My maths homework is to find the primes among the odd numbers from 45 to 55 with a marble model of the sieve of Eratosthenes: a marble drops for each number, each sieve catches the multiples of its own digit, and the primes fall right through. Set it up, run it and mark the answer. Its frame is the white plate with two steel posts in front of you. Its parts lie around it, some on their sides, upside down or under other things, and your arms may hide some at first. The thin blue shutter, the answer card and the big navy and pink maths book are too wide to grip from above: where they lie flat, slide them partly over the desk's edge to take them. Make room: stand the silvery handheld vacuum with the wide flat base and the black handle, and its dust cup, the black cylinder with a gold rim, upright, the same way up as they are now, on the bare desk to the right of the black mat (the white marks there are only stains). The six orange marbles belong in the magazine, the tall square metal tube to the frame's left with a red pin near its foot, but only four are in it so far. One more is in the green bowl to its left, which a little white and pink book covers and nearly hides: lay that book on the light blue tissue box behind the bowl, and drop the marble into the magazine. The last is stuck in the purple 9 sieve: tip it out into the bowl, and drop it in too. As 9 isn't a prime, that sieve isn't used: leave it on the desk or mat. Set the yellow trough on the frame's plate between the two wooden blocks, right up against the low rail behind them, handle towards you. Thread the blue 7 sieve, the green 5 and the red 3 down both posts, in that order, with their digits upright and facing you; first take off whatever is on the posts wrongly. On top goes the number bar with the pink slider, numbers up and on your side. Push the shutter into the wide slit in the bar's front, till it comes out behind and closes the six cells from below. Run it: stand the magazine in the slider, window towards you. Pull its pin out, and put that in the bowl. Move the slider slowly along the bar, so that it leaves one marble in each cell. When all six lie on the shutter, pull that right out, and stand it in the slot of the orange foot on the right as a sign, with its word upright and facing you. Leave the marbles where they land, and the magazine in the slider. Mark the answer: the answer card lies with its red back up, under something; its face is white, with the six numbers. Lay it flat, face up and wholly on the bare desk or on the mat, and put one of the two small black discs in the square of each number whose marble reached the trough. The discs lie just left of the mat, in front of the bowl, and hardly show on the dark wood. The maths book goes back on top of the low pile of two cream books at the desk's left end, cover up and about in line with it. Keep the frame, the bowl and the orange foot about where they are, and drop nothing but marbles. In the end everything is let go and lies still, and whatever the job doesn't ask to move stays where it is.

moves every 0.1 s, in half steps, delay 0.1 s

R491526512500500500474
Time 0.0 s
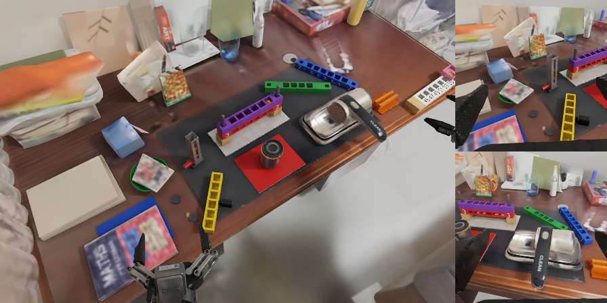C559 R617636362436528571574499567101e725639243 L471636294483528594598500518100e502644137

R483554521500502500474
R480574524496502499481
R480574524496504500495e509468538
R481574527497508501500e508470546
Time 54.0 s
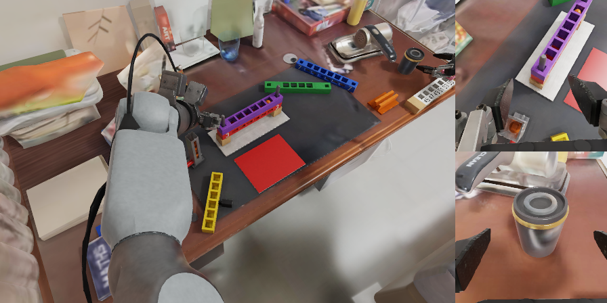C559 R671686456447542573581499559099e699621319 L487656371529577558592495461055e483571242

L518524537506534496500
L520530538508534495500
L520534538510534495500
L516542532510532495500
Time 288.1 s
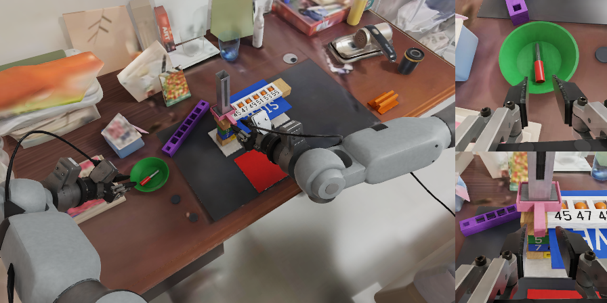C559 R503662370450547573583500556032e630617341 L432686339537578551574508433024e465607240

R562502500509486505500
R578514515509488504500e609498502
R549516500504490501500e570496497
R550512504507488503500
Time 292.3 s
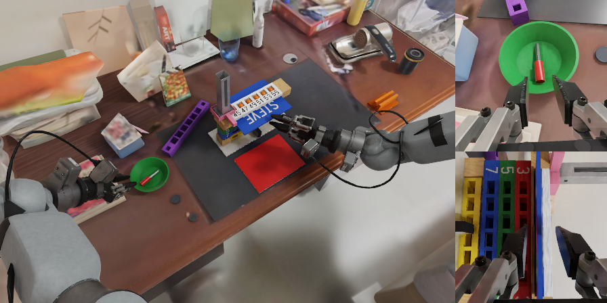C559 R528671382409499542501400499032e661608338 L432686339537578551574508433024e465607240

R488500508
R488502508
R487502506
R487500506
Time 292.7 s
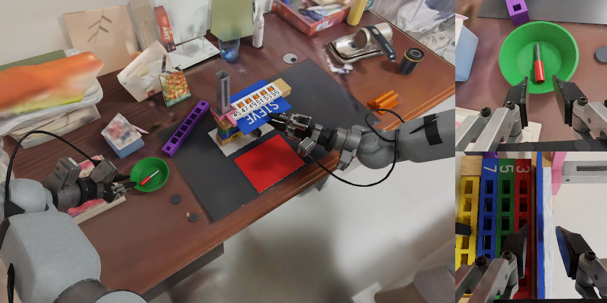C559 R525671383409499542501400499032e659608339 L432686339537578551574508433024e465607240

R492500505
R499500504500500500468
R502502501500500500468
R502502501500500500479
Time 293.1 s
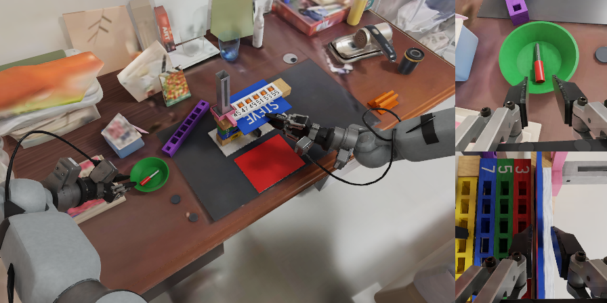C559 R524671384409499542501400499013e658608339 L432686339537578551574508433024e465607240

hold
hold
hold
hold
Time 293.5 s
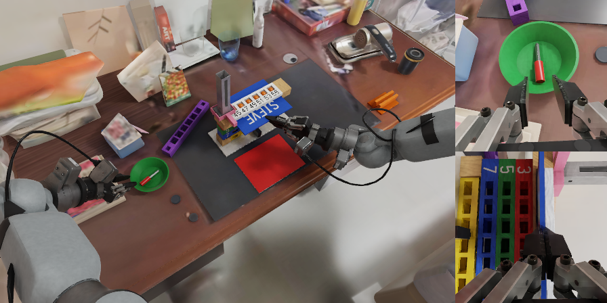C559 R524671384409499542501400499005e658608339 L432686339537578551574508433024e465607240

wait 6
R508500490
R515500478
R518500470
R519500469
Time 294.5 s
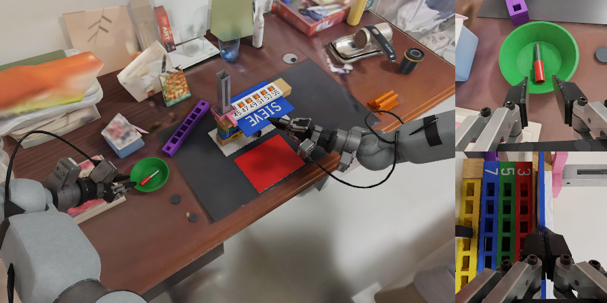C559 R526671381409498542501400499005e660608338 L432686339537578551574508433024e465607240

R519500469
R519500469
R515500472
R515500473
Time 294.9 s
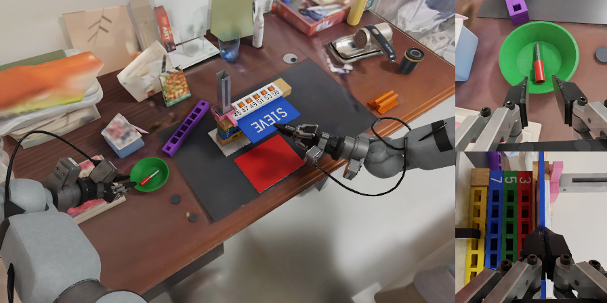C559 R530672376409498542501400499005e664608337 L432686339537578551574508433024e465607240

R514500475
R514500475
R514498475
R512498475
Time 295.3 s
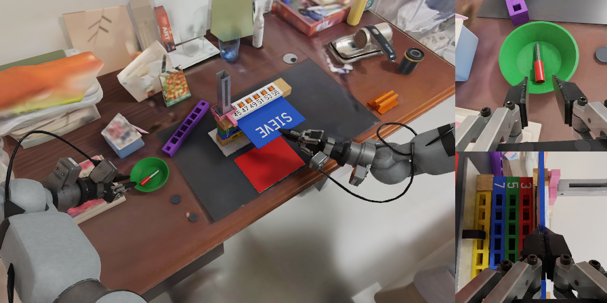C559 R533672371409498542501400499005e667607336 L432686339537578551574508433024e465607240

R514500475500502500496
R514500475
R513500477
R508500486
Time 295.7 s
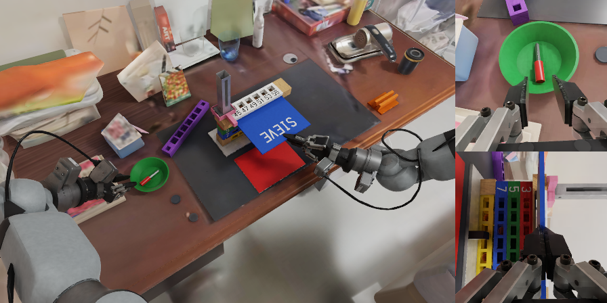C559 R535672367410498543501400499005e669607336 L432686339537578551574508433024e465607240

R505500487
R505500487
R508500486
R508500484
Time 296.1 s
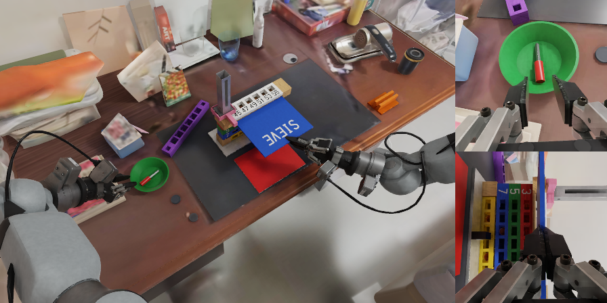C559 R537672365410498543501400499005e670607335 L432686339537578551574508433024e465607240

R508500484
R505500487
R500500494
R499498497
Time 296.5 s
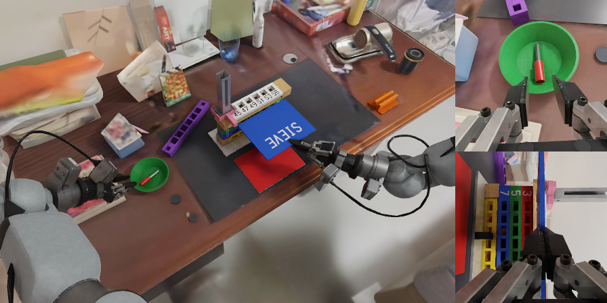C559 R538672363410498543501400499005e672606334 L432686339537578551574508433024e465607240

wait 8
R504490500510502487496
R511480500519506473496
R511466498522506470496
R510468495522504470496
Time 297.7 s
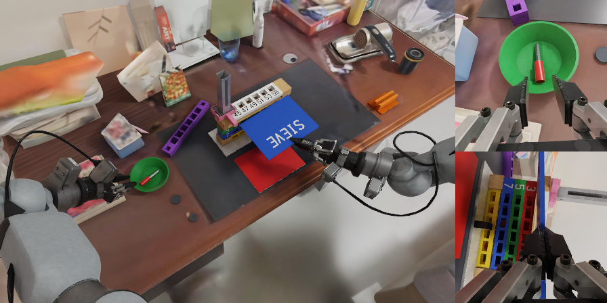C559 R540670364412506546488401491005e673600332 L432686339537578551574508433024e465607240

R512470496523502468496
R515472499521502467496
R521472506521502467496
R525474508521500467496
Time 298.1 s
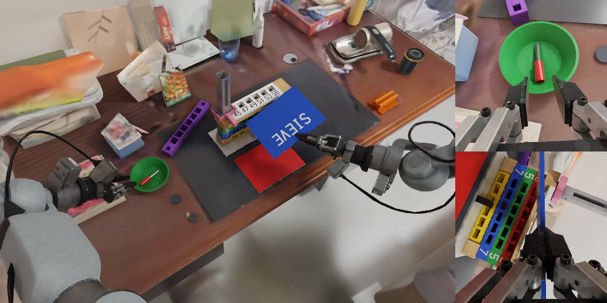C559 R543665364416520551465409477005e672584326 L432686339537578551574508433024e465607240

R528476511522500466496
R527476513522500466496
R528476515522498466496
R534480517519496467496
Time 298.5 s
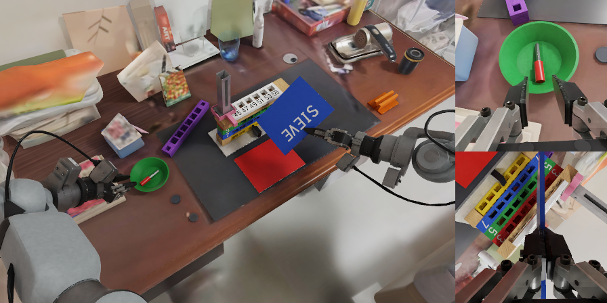C559 R549661366422532554444425464005e668568316 L432686339537578551574508433024e465607240

R539480522519496467496
R540480524518496464496
R539482526518496464496
R542480531518494464496
